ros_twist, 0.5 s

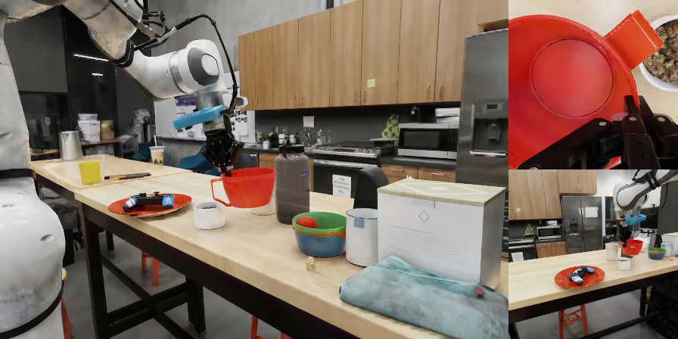R 529 29 133, 2 -16 -99, -1 99 -16, 5. Camera -180 -481 282, 85 51 -15, 51 -86 -4

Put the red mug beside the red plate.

twist: {linear: {x: 0.051, y: 0.119, z: 0.089}, angular: {x: 0.00, y: -0.01, z: 0.32}}
gripper: {position: 0.000}
